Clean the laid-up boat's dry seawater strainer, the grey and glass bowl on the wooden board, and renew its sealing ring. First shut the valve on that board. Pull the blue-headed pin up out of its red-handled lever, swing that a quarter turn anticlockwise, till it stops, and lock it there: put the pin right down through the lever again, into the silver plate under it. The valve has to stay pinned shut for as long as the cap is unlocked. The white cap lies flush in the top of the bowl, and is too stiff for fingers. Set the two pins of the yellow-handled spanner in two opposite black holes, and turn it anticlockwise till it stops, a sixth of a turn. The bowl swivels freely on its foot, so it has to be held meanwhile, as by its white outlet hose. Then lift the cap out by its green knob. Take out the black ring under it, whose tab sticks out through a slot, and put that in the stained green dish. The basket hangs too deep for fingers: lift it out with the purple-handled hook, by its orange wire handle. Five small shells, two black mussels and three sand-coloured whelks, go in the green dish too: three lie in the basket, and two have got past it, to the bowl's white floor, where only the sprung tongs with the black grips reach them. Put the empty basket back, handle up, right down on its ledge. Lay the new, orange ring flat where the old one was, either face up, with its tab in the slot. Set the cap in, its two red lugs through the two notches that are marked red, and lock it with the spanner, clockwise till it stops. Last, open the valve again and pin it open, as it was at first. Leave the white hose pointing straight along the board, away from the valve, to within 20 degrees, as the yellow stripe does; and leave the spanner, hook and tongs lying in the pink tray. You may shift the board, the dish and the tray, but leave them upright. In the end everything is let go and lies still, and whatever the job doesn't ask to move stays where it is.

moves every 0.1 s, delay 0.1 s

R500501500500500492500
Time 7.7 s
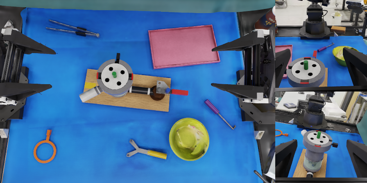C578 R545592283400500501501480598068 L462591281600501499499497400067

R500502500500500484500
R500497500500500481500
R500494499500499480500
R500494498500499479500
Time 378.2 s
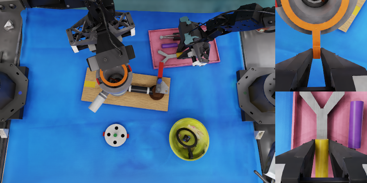C578 R545665320452587491483501598016 L484621304500600493406498466008

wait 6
L500504499
L500508498
L500511498
L499514497
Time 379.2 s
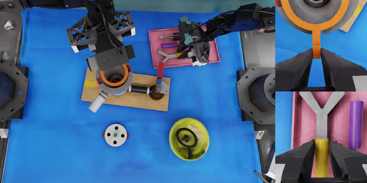C578 R545665320452587491483501598016 L484621304501600493406499466008

L499516497
L499515497
L498514496
L498515497
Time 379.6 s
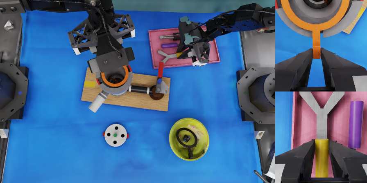C578 R545665320452587491483501598016 L484624304502600493406500466008

L498516496
L498516496
L498515496499501503493
L497515496499501503493
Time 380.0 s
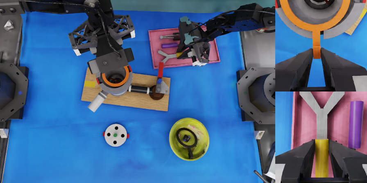C578 R545665320452587491483501598016 L485624305504600494406502465008

L496516496499501504493
L497515496499501504493
L497515496499501504493
L497515496499501504493
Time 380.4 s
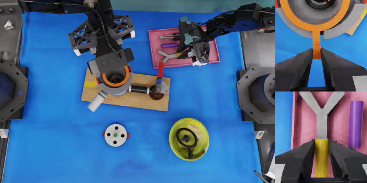C578 R545665320452587491483501598016 L485624305505600494406502465008

L497515496499501504493
L497515496499501505493
L497515496499501505493
L496515496499501504493
L497513496499501504493
L497513496499501504493
L497513497499500504493
L497512497499500504493
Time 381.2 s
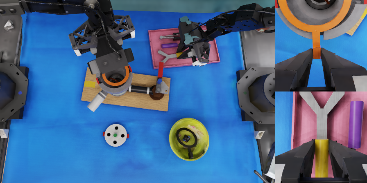C578 R545665320452587491483501598016 L485625305504600494406502465008

L497512497499501504493
L497512497499501504493
L497513497499501504493
L497513496499501504493
L497512497499500504493
L496512497499500504493
L497512497499501504493
L497512497499501504493
L496512497499501504493
L499506498499500503493
L502500498500501501493
L501496498501501502493
L500492497502501503493
L500492497506502503493
L501494496509503504493
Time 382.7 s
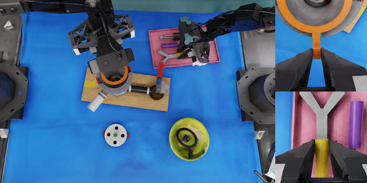C578 R545665320452587491483501598016 L484624305501600495406500466008

L503495496511503504493
L503495496512503504493
L503497497512503504493
L503496498513504504493
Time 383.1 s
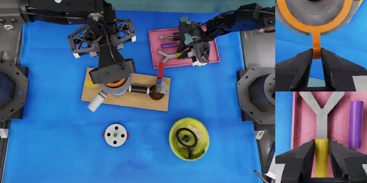C578 R545665320452587491483501598016 L483622304496600508405499468008

L503497498508503503493
L503498498504502501493
L503499499
L503500499
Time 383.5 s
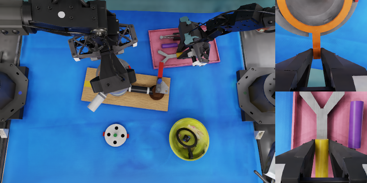C578 R545665320452587491483501598016 L484621304493598516404498471008

L503500499
L502500499
L502500499
hold
hold
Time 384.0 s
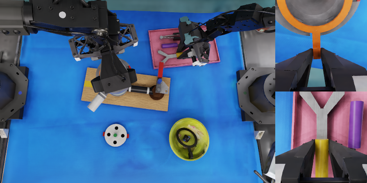C578 R545665320452587491483501598016 L484621304493598517404499471008

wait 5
L501501501
L501502503
L501502502
L501501502
hold
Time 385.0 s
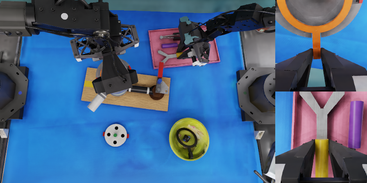C578 R545665320452587491483501598016 L485622304493598517404499471008

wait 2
L499502502
L499505501
L499507501499499500493
L498509500
L498512501497499500493
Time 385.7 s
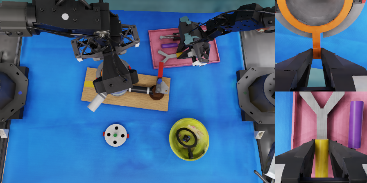C578 R545665320452587491483501598016 L485622304494598518404500471008

L498513500496499500493
L497513500496499500493
L497512501496500500493
L498510501497500500493
